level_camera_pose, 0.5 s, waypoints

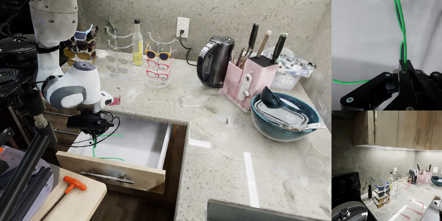R -268 675 637, -6 100 1, -100 -5 -3, 4. Camera 613, 3 63 78, 100 -5 0
R433669409494600501400495497004

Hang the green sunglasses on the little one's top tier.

R450621431495599513413502451000
